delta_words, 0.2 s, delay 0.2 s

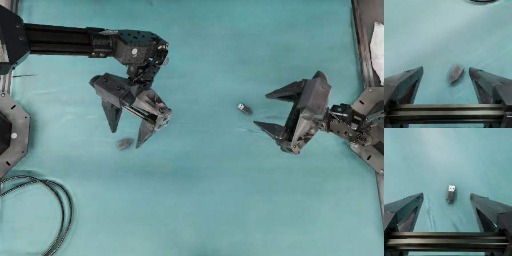R 168 715 194, -76 56 34, 43 4 90, 62. L -136 729 142, -34 61 -72, -83 16 53, 62. Camera 794, 1 98 21, 100 -1 0

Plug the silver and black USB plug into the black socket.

R left 8 down 18 away 3 tipnear 2 cw 4 tipright 3 L right 4 down 13 near 3 tipaway 6 cw 15
